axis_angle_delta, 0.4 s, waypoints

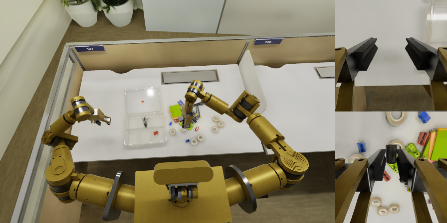R 409 -95 104, 1 1 -100, 97 25 2, 18. L 432 443 152, 13 -1 -99, -1 -100 1, 50. Camera -86 43 1266, 46 -2 -89, -5 -100 -1

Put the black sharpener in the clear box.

right position: -3.1 16.8 -0.8; rotation: 0.35 -0.50 0.79 22.6; gripper: 0.0
left position: 0.0 0.0 0.0; gripper: 5.2
